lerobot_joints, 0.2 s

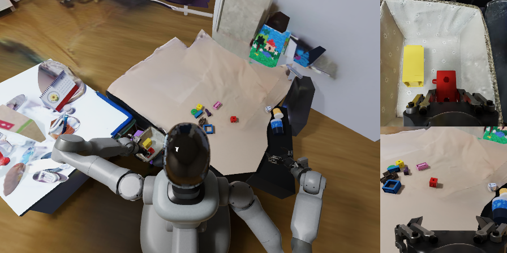R joints -132 51 111 121 51 -34 -50, 299 -472 205, 75 28 -60, 35 -94 1, 97. L joints 141 21 -58 -106 -86 16 1, 357 285 -120, 23 -32 -92, -57 -81 14, 35. Camera -181 -7 1301, 48 1 -88, 6 -100 2
{"right_j1.pos": -132.5, "right_j2.pos": 50.9, "right_j3.pos": 110.7, "right_j4.pos": 121.3, "right_j5.pos": 50.8, "right_j6.pos": -34.4, "right_j7.pos": -50.1, "right_grip.pos": 100, "left_j1.pos": 140.6, "left_j2.pos": 21.3, "left_j3.pos": -58.0, "left_j4.pos": -105.6, "left_j5.pos": -85.5, "left_j6.pos": 15.7, "left_j7.pos": 1.1, "left_grip.pos": 36}

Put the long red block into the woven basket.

{"right_j1.pos": -132.5, "right_j2.pos": 50.9, "right_j3.pos": 110.7, "right_j4.pos": 121.3, "right_j5.pos": 50.8, "right_j6.pos": -34.4, "right_j7.pos": -50.1, "right_grip.pos": 100, "left_j1.pos": 141.3, "left_j2.pos": 22.3, "left_j3.pos": -58.3, "left_j4.pos": -105.0, "left_j5.pos": -85.6, "left_j6.pos": 15.1, "left_j7.pos": 1.0, "left_grip.pos": 50}
